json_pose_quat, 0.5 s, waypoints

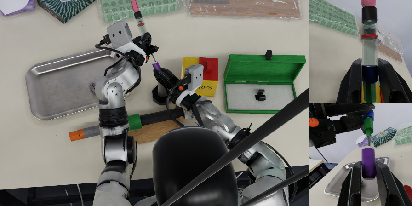R 396 9 169, 79 61 10, 57 -66 -48, 15. L 474 38 220, 88 -35 -31, -11 -79 60, 18. Camera -104 74 908, 48 -5 -87, -11 -99 0
{"right": {"position": [0.396, 0.009, 0.169], "rotation": [0.408, -0.669, -0.050, -0.620], "gripper": 0.015}, "left": {"position": [0.474, 0.038, 0.220], "rotation": [0.297, 0.800, 0.122, 0.507], "gripper": 0.018}}

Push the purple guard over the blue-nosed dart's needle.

{"right": {"position": [0.418, 0.015, 0.183], "rotation": [0.409, -0.669, -0.045, -0.619], "gripper": 0.000}, "left": {"gripper": 0.000}}
